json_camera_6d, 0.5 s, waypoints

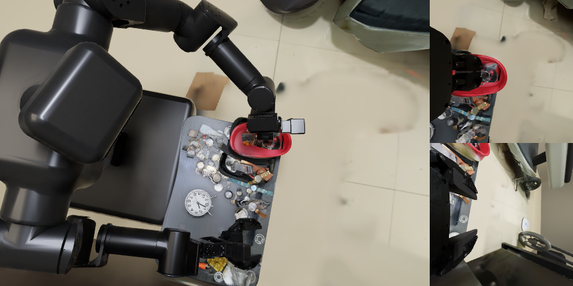R 163 332 1062, 82 10 57, -3 99 -13, 82. L 199 -27 1189, 21 14 97, -2 99 -14, 4. Camera 1277, -1 -14 -99
{"right": {"position": [0.163, 0.332, 1.062], "rotation": [0.575, -0.087, -0.813, -0.031, 0.991, -0.128], "gripper": 0.082}, "left": {"position": [0.199, -0.027, 1.189], "rotation": [0.977, -0.014, -0.214, -0.016, 0.991, -0.136], "gripper": 0.004}}

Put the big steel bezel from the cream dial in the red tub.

{"right": {"position": [0.163, 0.332, 1.062], "rotation": [0.575, -0.087, -0.813, -0.031, 0.991, -0.128], "gripper": 0.082}, "left": {"position": [0.207, -0.025, 1.206], "rotation": [0.976, -0.014, -0.217, -0.015, 0.991, -0.135], "gripper": 0.000}}
